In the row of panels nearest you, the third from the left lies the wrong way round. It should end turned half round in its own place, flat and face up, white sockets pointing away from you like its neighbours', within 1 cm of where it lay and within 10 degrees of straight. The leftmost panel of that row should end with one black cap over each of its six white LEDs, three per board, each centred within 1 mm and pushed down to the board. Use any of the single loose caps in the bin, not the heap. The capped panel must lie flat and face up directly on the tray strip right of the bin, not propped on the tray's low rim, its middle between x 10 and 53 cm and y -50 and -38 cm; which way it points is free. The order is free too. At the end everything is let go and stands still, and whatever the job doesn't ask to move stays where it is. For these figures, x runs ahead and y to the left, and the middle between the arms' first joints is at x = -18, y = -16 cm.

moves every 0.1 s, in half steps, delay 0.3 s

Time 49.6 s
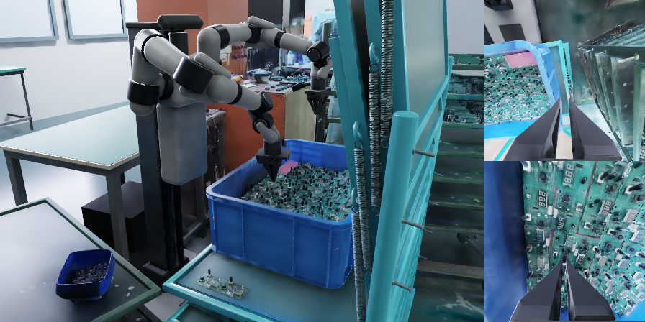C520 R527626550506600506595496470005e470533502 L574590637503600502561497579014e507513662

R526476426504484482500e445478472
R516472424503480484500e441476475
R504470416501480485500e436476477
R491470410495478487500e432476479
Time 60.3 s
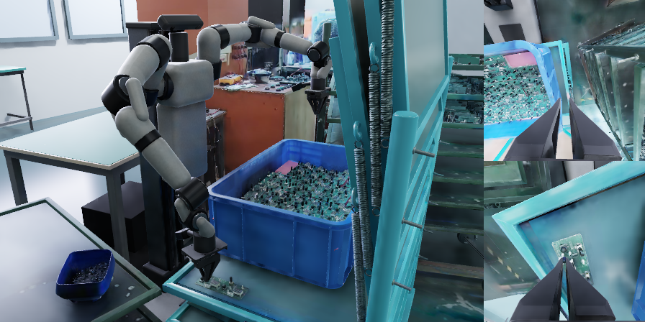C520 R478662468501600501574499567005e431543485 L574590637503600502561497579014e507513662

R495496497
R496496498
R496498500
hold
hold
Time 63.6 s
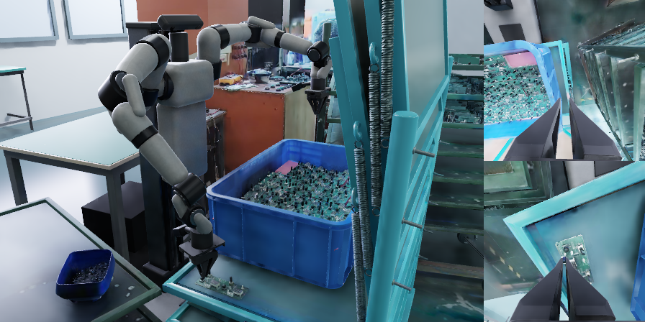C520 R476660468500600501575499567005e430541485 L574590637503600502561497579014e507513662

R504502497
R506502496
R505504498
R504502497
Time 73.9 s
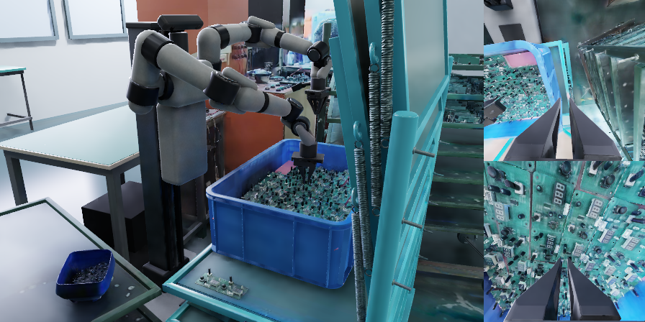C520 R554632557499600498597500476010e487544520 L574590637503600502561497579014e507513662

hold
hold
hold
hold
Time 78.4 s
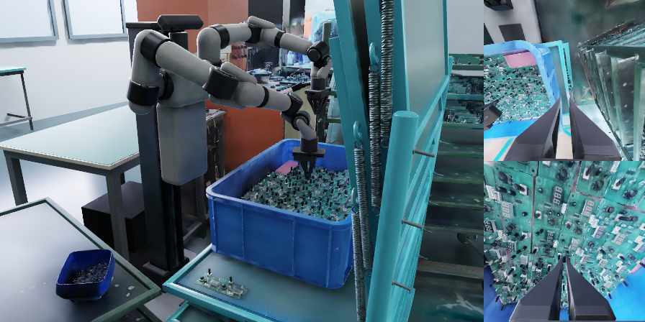C520 R555627557501600497597498477005e487541520 L574590637503600502561497579014e507513662

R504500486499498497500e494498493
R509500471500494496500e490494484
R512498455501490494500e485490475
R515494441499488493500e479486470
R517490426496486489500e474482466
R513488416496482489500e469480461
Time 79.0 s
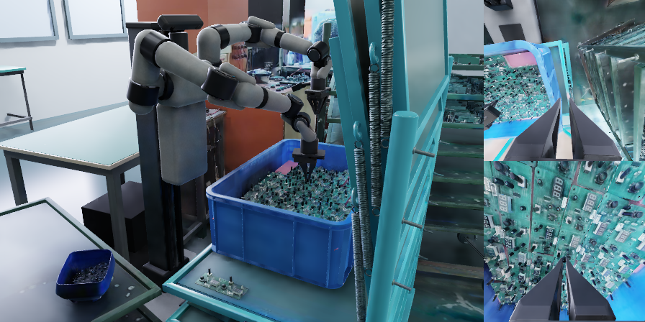C520 R555628554500600499598499479005e485541518 L574590637503600502561497579014e507513662

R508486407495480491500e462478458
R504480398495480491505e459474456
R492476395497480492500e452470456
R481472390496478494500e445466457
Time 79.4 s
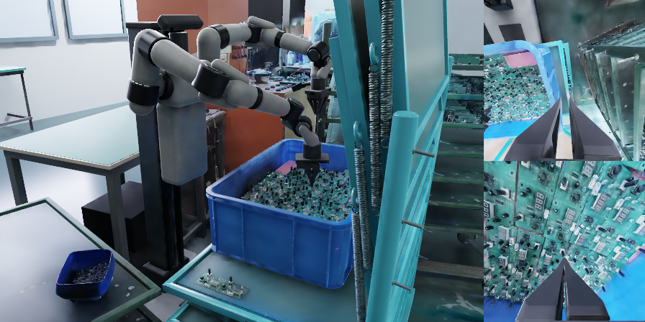C520 R556627540505600499599495490000e480538511 L574590637503600502561497579014e507513662

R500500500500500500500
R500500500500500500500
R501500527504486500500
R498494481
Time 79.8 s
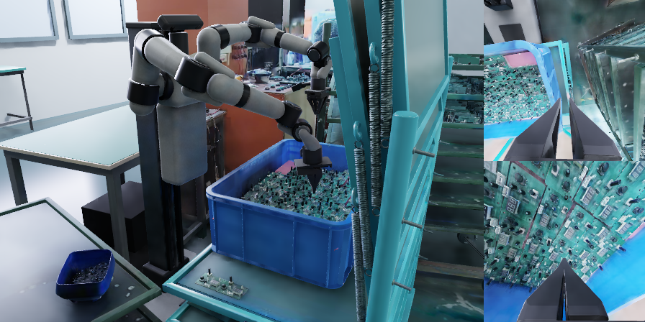C520 R554623520509600497600491500000e472533503 L574590637503600502561497579014e507513662

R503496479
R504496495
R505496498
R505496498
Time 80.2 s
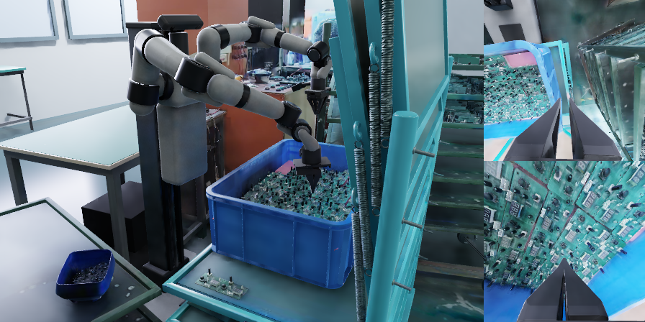C520 R554624523508600500600492503000e472533503 L574590637503600502561497579014e507513662

R507496510503502499514
R507500523508508502510
R505500527508508502507
R504502533510508502500
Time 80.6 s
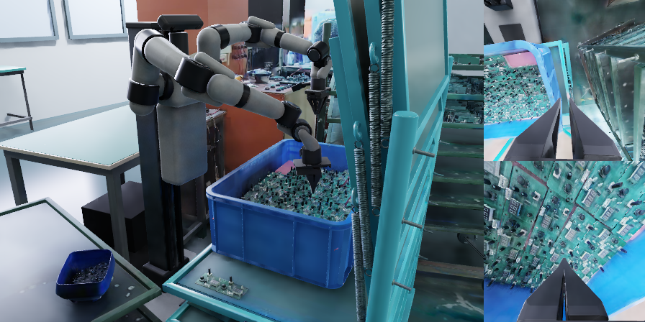C520 R554624523508600499600492503002e472533503 L574590637503600502561497579014e507513662

R501506536511510505500
R504506539513510506500
R504506535512510503500
R502506529510510502500
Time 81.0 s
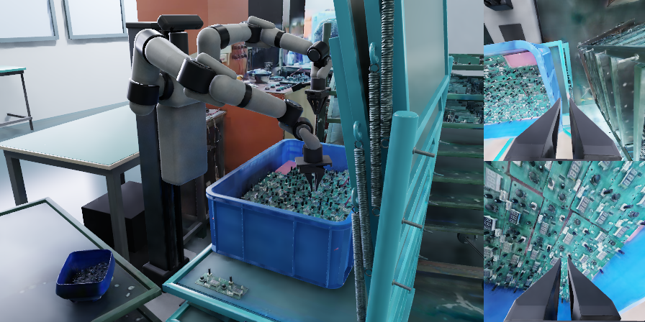C520 R555624526507600502600493497010e473534504 L574590637503600502561497579014e507513662

R502504525508508502500
R505504527506504501500
R506506525506502501500
R504508524506502501500
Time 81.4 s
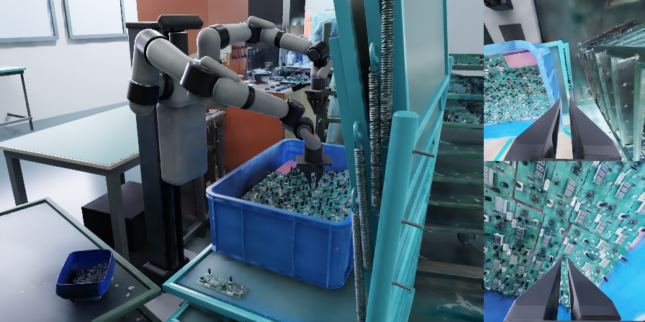C520 R555624531505600507599496490010e475536505 L574590637503600502561497579014e507513662

R502506519
R502506519504504500500
R505506518
R505506518
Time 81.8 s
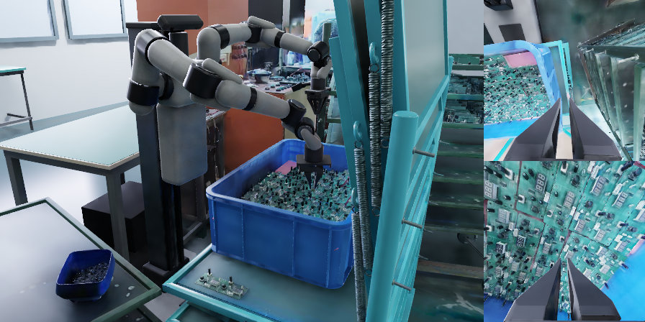C520 R556625535504600509599497489010e476538506 L574590637503600502561497579014e507513662

R506504516
R507504514
R504504515503504499500
R505504513
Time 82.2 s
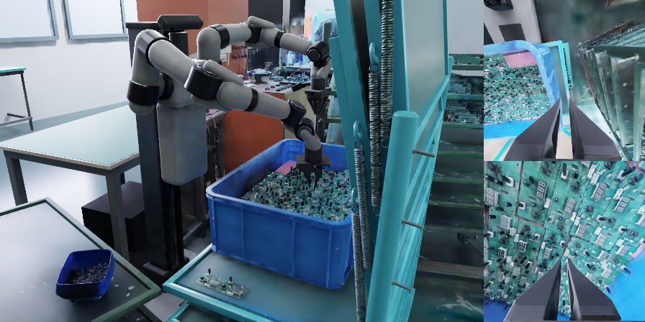C520 R556626537503599510599498488010e477539507 L574590637503600502561497579014e507513662

R504504515
R506504516505502498500
R504504515
R505504513
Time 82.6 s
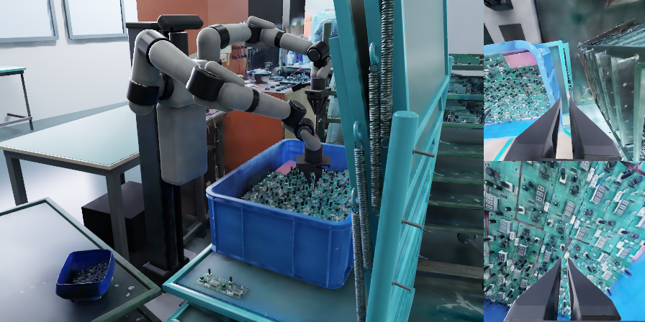C520 R556627539503599510599498486010e478539507 L574590637503600502561497579014e507513662

R504504515
R504504515
R504504511
R504502506
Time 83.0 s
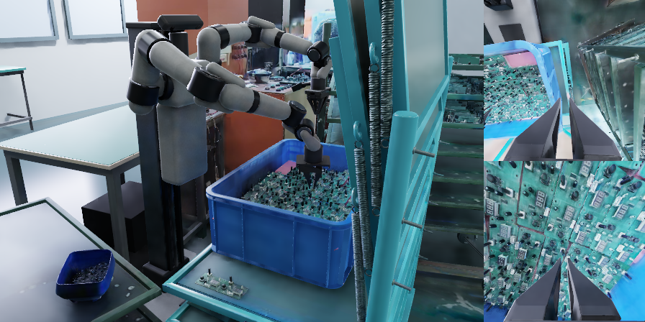C520 R556628540503599511599498486010e478540508 L574590637503600502561497579014e507513662

R503502504
R503502504
R502500505
R503500504
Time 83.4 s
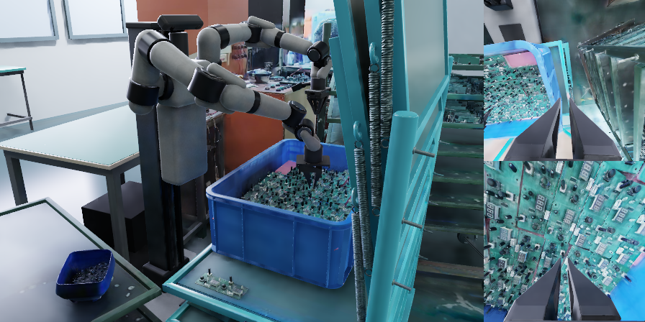C520 R556628541503599511599498486010e479540508 L574590637503600502561497579014e507513662

hold
hold
hold
R500502504502500501500
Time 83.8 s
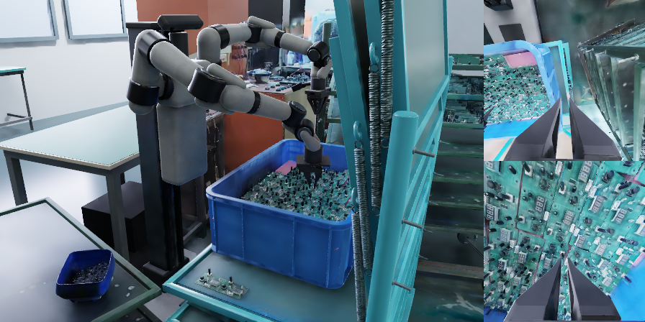C520 R556628542504599512599498485010e479541508 L574590637503600502561497579014e507513662

R499504506
R498506508
R498508508
R497508505
R496510505501500503500
R496510505
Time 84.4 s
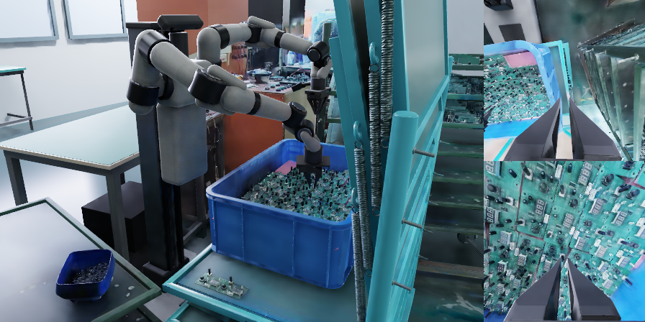C520 R557629543504599513599498485010e479541508 L574590637503600502561497579014e507513662

R495510506
R496508509
R496506505
R496510500
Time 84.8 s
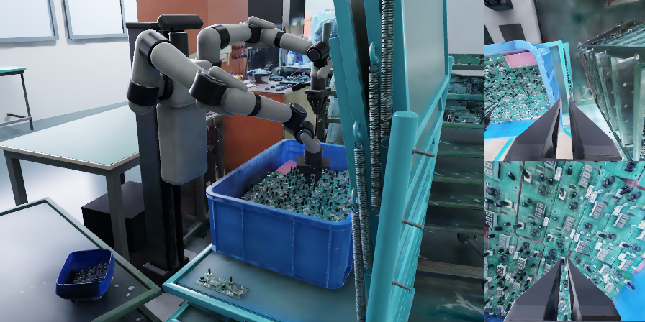C520 R557630544504599513599498485010e480542509 L574590637503600502561497579014e507513662

R496512498
R497514496
R497514496
R496514498
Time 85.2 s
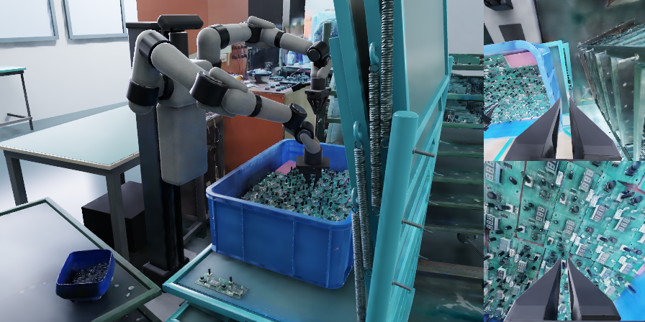C520 R557631545503599514599499485010e480543509 L574590637503600502561497579014e507513662

R494512499
R496508498
R496504498
R497504496
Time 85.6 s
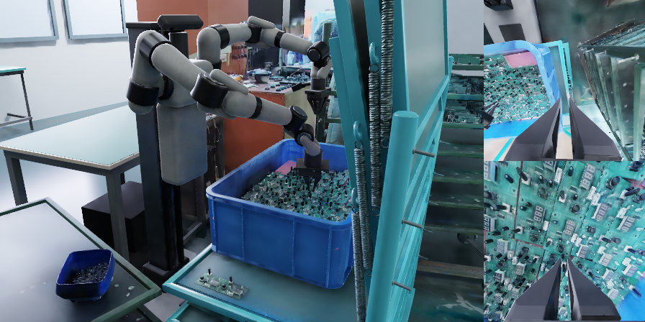C520 R556633545503599514599499484010e480544509 L574590637503600502561497579014e507513662

R497504496
R496504498
R498502499
R498502499
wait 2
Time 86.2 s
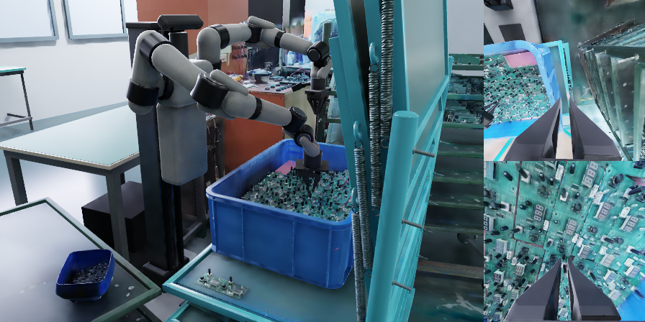C520 R556633545503599514599500484010e480544509 L574590637503600502561497579014e507513662

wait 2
R500504500
R500508500
R500510500
R501510498
R501508498
R500508500
R502508501
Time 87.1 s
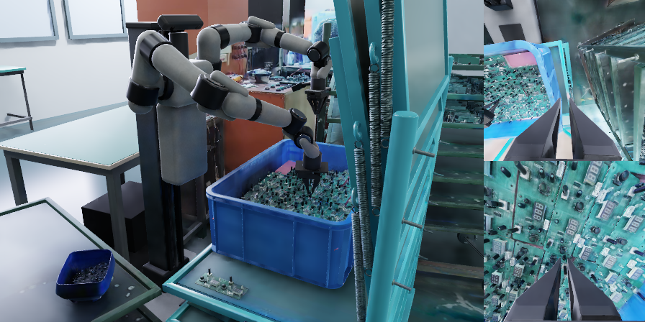C520 R556635545502599514599500485010e480545510 L574590637503600502561497579014e507513662

R502510501
R500510500
R499506502
hold
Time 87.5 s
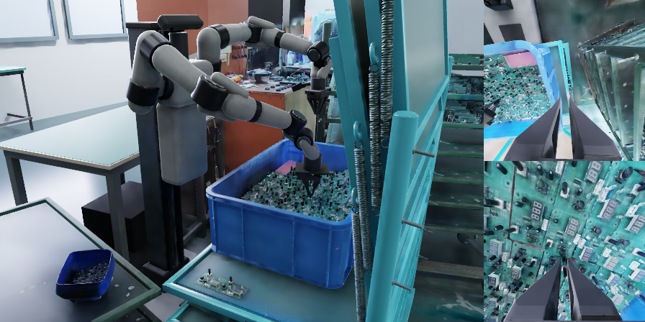C520 R556636545503599514599500485010e480546510 L574590637503600502561497579014e507513662

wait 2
R503500499501502498495
R501500498501502498495
R500500500502502501495
hold
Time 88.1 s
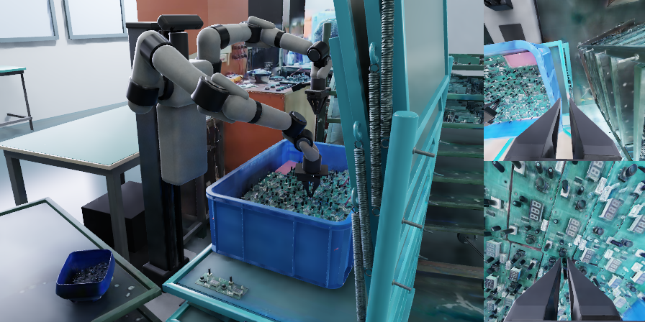C520 R556637545503599514599499485008e481546510 L574590637503600502561497579014e507513662

hold
R498500499500500500505
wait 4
R501460498
R501422498
R488398474500488500500
R473400454499476497500
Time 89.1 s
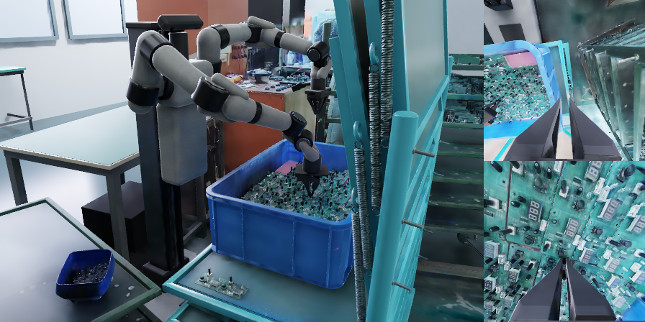C520 R556636545503599514599499485005e480545509 L574590637503600502561497579014e507513662

R476446456498486499500
R495478478
R498496508
R499496511
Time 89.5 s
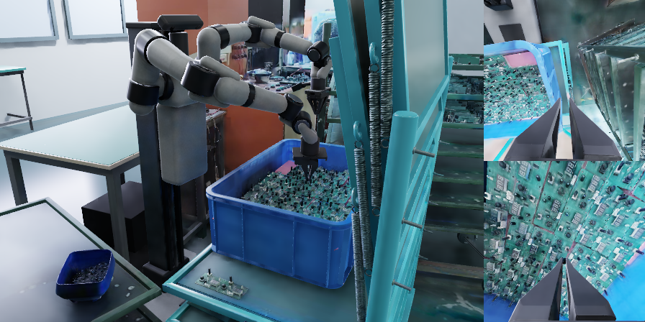C520 R552620540502599514600499494005e475536505 L574590637503600502561497579014e507513662

R499496511
R499496511
R498498508
R498498504
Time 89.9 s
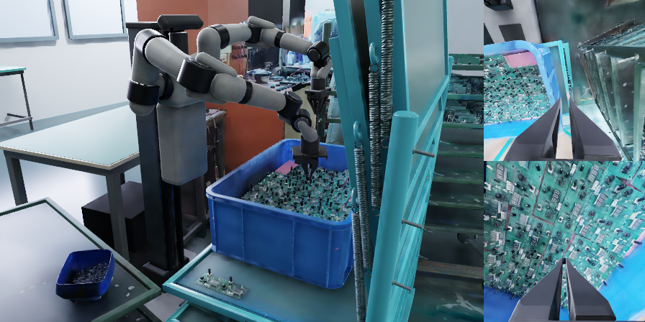C520 R552619537503599514600498493005e473534503 L574590637503600502561497579014e507513662

hold
hold
hold
hold
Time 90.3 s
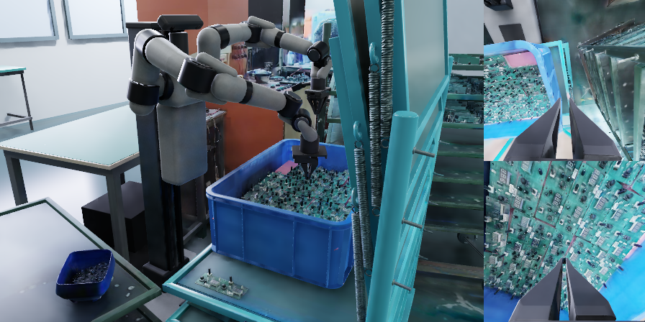C520 R552619539502599514600499494005e473534503 L574590637503600502561497579014e507513662

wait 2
R500500496e500500500
R500500487500496500500e495498496
R498500471499492497500e488494492
R498500448497492496500e480490486
R495498427496490494500e474488481
R490496413496488494500e466484478
R482494406496486494500e462482478
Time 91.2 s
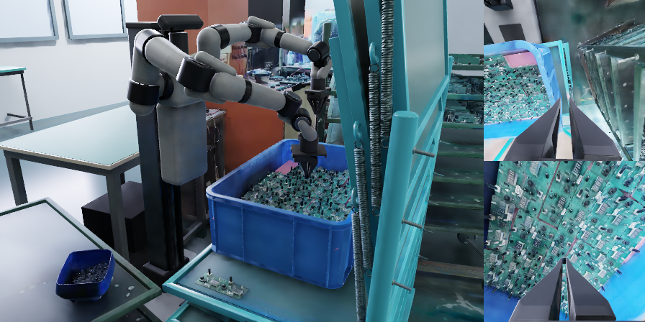C520 R551618538501599516600498501005e472533503 L574590637503600502561497579014e507513662

R475492398494484495500e460480477
R465488395495482496500e456480477
R456486396495482497500e453478478
R444486392494482499500e449478481
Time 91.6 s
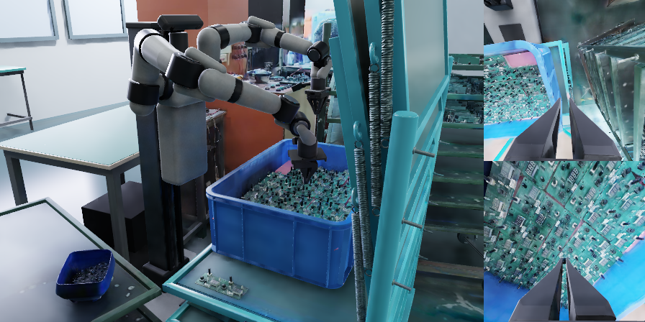C520 R548617524503599516599495513005e466530499 L574590637503600502561497579014e507513662

R434484396496482500500e449478483
R426482399496482503500e448478484
R421480404496482503500e449478487
R416480414498484504500e451480491
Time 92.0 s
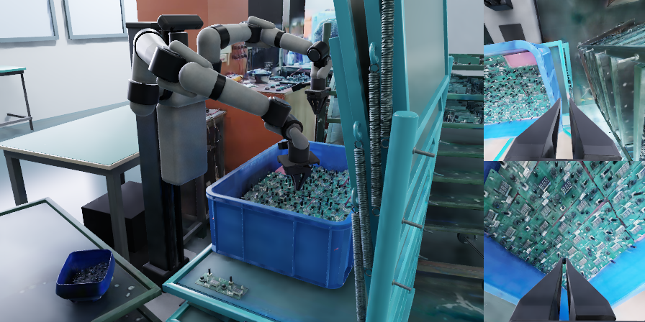C520 R538615507502599515595494529005e457525495 L574590637503600502561497579014e507513662

R417480423498486504500e453482491
R422480430498488504500e459486494
R430482443498488504500e464488496
R441486452498492504500e472490498
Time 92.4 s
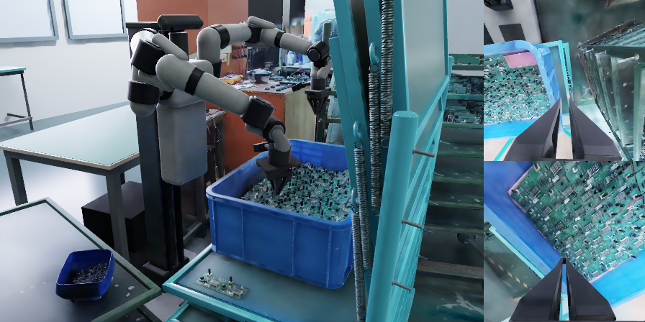C520 R522611491497599516590496543005e447521493 L574590637503600502561497579014e507513662

R454490465500496504500e478494499
R473494477e487498499
R489498486e494498499
R498498490
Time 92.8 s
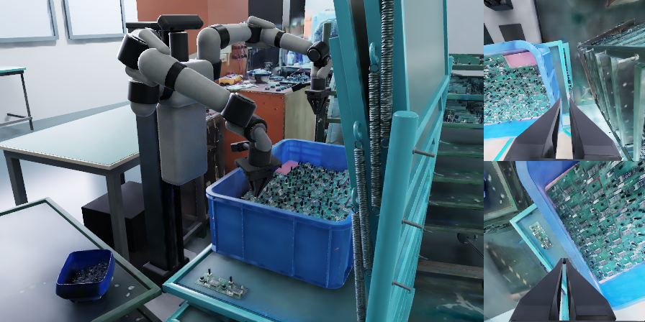C520 R509607482492598516586498551005e440519492 L574590637503600502561497579014e507513662

R498500490
R498500490
R499500493
R499500493
R498500495
R498500495
R498500495
hold
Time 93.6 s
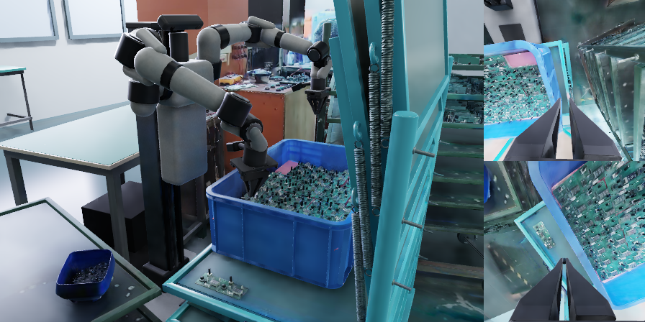C520 R507607481492598516586499551005e439519492 L574590637503600502561497579014e507513662

hold
hold
hold
R502506496498498499500e503502499
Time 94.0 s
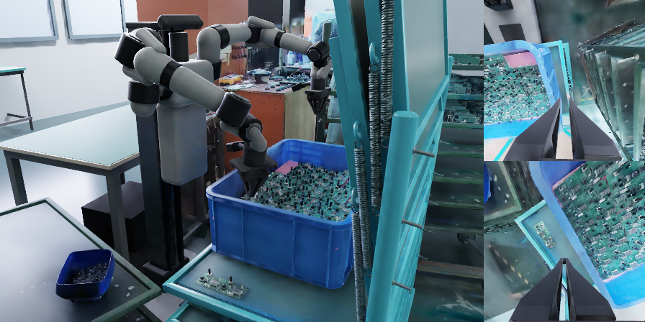C520 R506607480492598515586499551005e439519492 L574590637503600502561497579014e507513662

R505520485497496496500e510510498
R508540473498496495500e519522493
R509562467498494495500e528536491
R507578466498492495500e534546489
R505586465498490495500e537552491
R496594467500490496500e539560492
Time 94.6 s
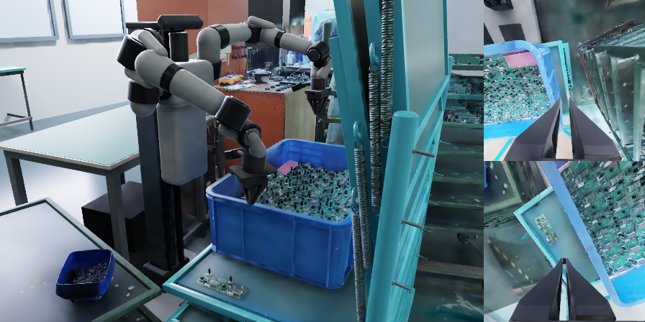C520 R506611473494599511585500553005e441521491 L574590637503600502561497579014e507513662

R486600474503488499500e538566494
R478602481505488503500e537568497
R471600491507490503500e535568501
R462594502509490504500e529562505
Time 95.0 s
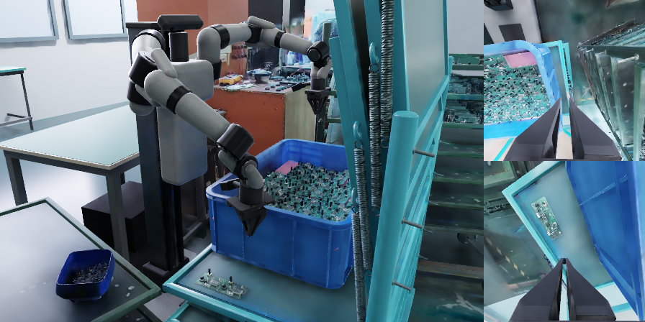C520 R505628463496600507581499558005e448531490 L574590637503600502561497579014e507513662

R461580508511490505500e525556507
R464566512510492507500e521550508
R474552517509496504500e514538507
R488532516508498502500e509524504
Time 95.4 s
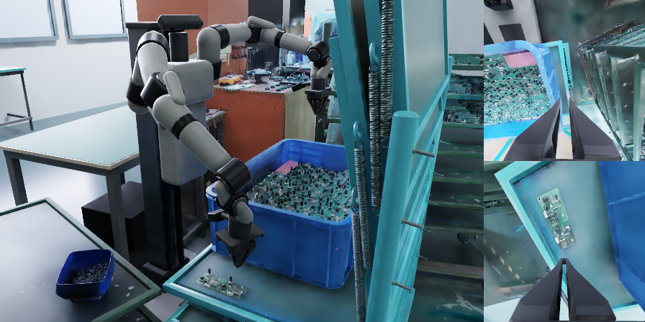C520 R497646458493599509577500564005e454543490 L574590637503600502561497579014e507513662

R499514513e505512503
R504506511
R508504511
R508504511
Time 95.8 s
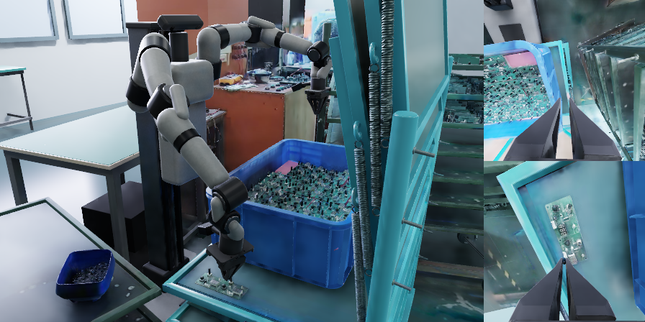C520 R491654459488599512575501566005e456549491 L574590637503600502561497579014e507513662

R508504511
R507504510
R505504509
R502502505
hold
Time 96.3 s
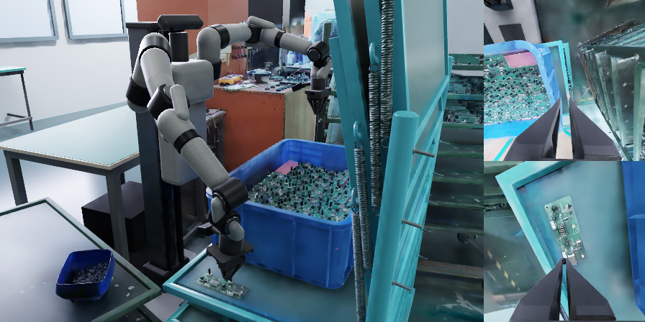C520 R492654459489599513575500566005e456550491 L574590637503600502561497579014e507513662

hold
R501504503
R502508501
R503510504
R499510502
R498510499
R499510497
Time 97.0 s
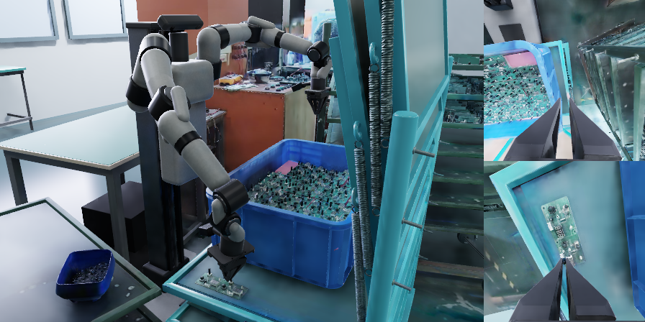C520 R492656460489598514575499566005e457551491 L574590637503600502561497579014e507513662

R501506498
R501506498
R502508496
R502510496
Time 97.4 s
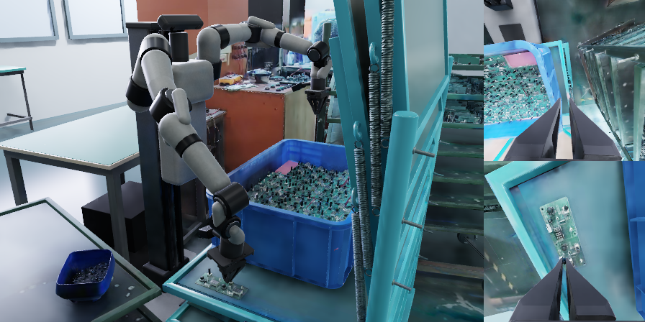C520 R492657461489598514575499566005e457552491 L574590637503600502561497579014e507513662

R501508498
hold
hold
hold
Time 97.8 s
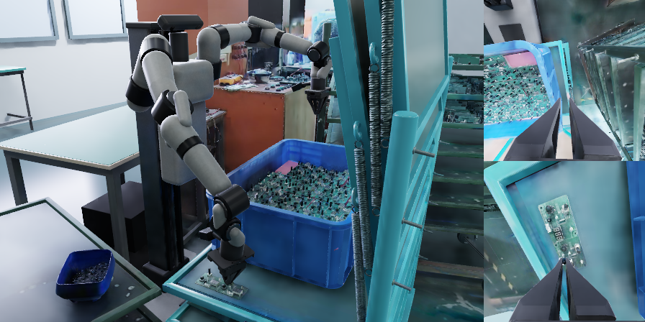C520 R492659461489598514575499566005e458553492 L574590637503600502561497579014e507513662

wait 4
R501502498
R500506496
R499508497
R499508502
R498506504
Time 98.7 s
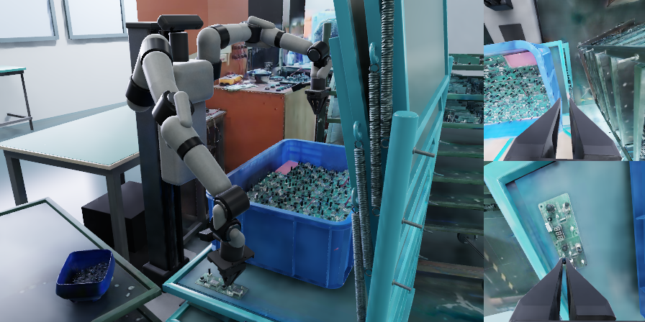C520 R492659460489598514575499566005e459554492 L574590637503600502561497579014e507513662

hold
hold
hold
hold
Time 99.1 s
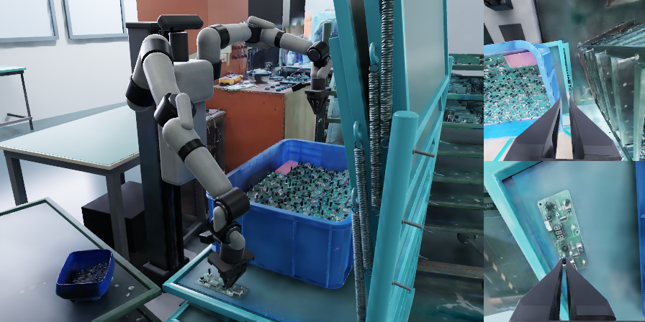C520 R492661460489599513575499566005e460555492 L574590637503600502561497579014e507513662

R498502504
R497504507
R496504505
R495502497
R496502494
R498504495
R499506497
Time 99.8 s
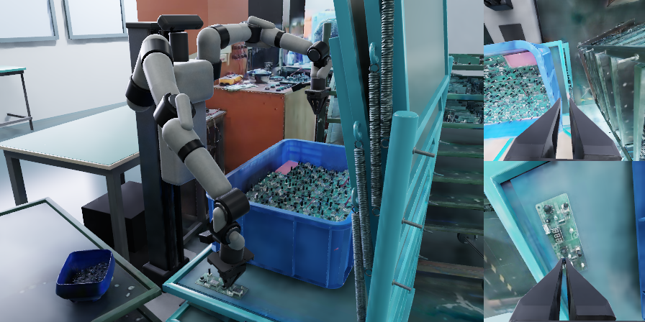C520 R492661461489598515575498566005e459555492 L574590637503600502561497579014e507513662

R501504498
R504504500
R504504500
R501504503
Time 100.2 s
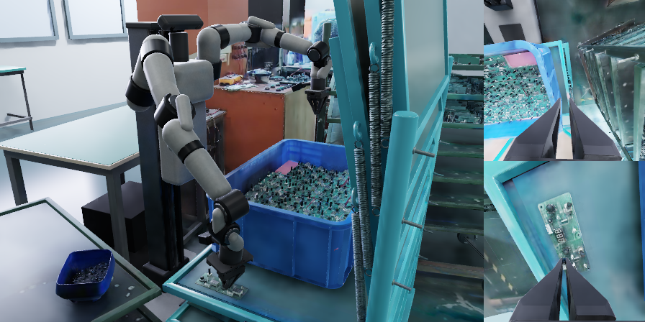C520 R491662460489598514575499566005e460556492 L574590637503600502561497579014e507513662

R501504503
hold
hold
hold
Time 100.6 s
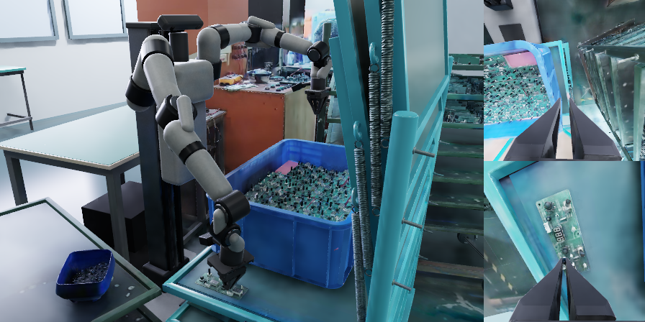C520 R492662460489598514575499566005e460556493 L574590637503600502561497579014e507513662

hold
hold
R500502500500500500514
R500502500500500500506
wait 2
